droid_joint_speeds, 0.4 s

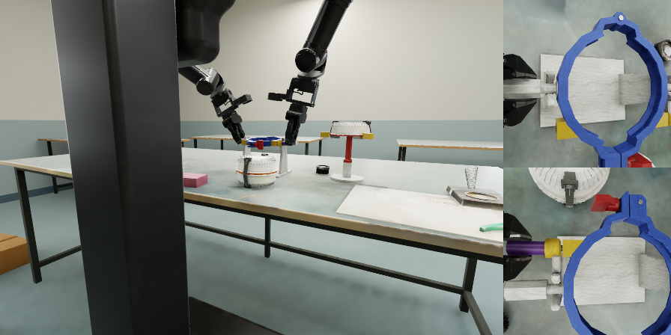R joints 75 -159 -33 -94 -74 19 22, 448 -123 140, 0 23 -97, 100 -2 0, 16. L joints 95 143 59 -81 47 16 -36, 502 132 132, 4 -43 -90, -100 2 -5, 21. Camera -479 -451 212, 87 47 -18, 47 -88 0

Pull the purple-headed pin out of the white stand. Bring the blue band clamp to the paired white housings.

[-0.03, 0.10, 0.07, -0.03, 0.08, -0.06, 0.03, 1.00, 0.01, 0.02, 0.01, 0.07, 0.03, -0.02, -0.09, 1.00]
